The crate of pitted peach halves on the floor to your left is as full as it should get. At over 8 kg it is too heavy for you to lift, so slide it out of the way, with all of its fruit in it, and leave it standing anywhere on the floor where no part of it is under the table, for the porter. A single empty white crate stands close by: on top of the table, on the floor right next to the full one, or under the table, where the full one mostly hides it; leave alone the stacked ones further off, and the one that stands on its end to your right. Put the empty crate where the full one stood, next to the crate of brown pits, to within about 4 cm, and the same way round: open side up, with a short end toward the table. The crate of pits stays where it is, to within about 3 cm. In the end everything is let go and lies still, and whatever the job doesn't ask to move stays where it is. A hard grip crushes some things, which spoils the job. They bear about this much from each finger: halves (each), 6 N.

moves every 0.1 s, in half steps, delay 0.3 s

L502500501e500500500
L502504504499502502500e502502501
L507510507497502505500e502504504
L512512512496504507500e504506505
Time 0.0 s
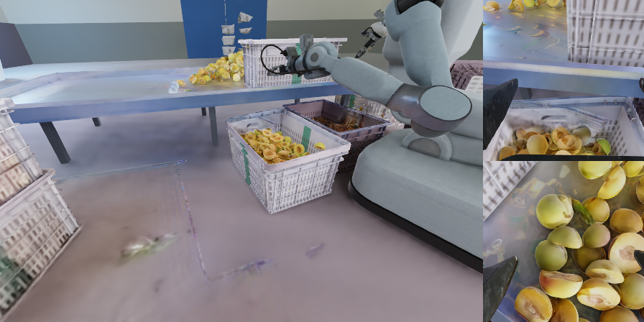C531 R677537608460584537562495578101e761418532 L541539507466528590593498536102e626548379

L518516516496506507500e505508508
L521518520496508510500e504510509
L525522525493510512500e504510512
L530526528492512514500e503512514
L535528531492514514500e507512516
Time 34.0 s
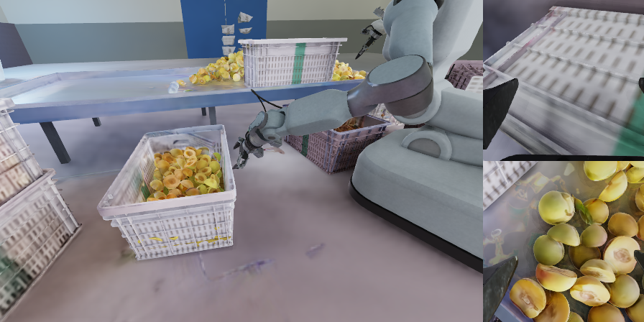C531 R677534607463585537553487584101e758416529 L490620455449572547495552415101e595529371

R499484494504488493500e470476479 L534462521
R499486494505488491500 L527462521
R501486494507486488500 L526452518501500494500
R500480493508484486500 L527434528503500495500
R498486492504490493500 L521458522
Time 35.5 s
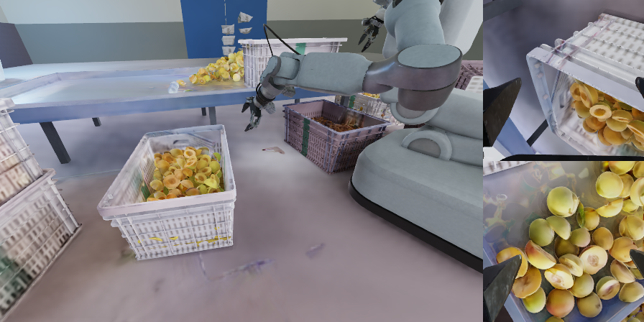C531 R676522602473588539513463592096e746405515 L502580467454575548513559420097e600525367

R494476494509482489500 L502426539509492489500
R496484495507490493500 L501456524507496493500e479508515
R494486494505490491500 L506458525505496491500e476508516
R495484490506484490500 L507448530507492488500
R494478491507482488500e508502486 L502430539509490489500
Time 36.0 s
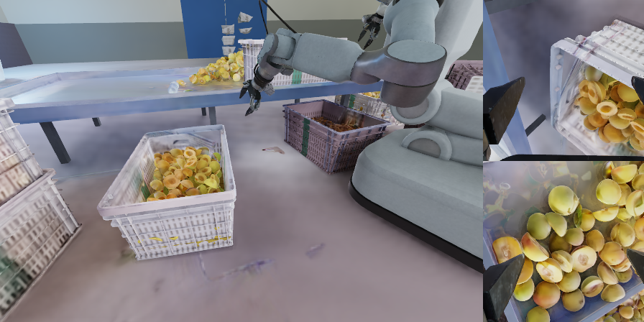C531 R676517600475588541499458591091e743403510 L501566473456576548524561425091e592524369

R494486494504490493500e513504494 L503458525505496491500
R493486493504490493494 L503458525505496491494
R494482491506486490494 L506452529507492488494
R491476492510482487500 L504434540509490489500
R493484496507488493500e512504496 L504462524504494493500e469464505
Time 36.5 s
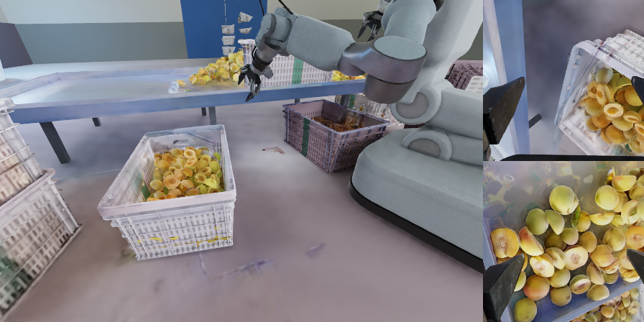C531 R675514598478588542486455588091e743403507 L501554479459577549536562430090e584522373

R493488493504488493500e516506500 L503462525504496493500e469456505
R490486489506486490500 L507456530506492487500
R488480488507484488500 L505440538506490487500
R494486491505488491500e511504497 L503464525505494491500
R494488494505488491494e515506502 L504466528505496491495
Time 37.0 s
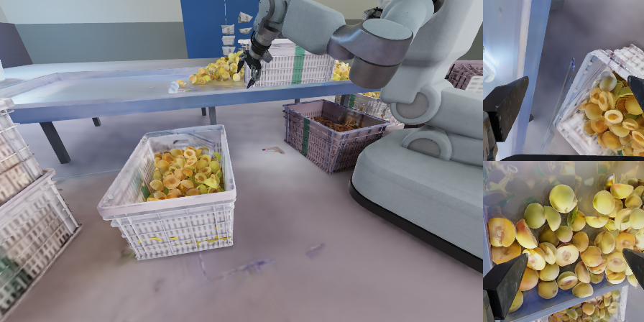C531 R674510597481587544471452583086e744403505 L502541486462578550547563438086e575514376

R489484491506486490494 L507458535506492487495
R486480489507482488500 L504440543506490487500
R493486493504488493500 L505470526502494492500
R491486495504490493500e514506504 L504472528504494493500
R490482494508486491500e514506504 L508464540506492487500
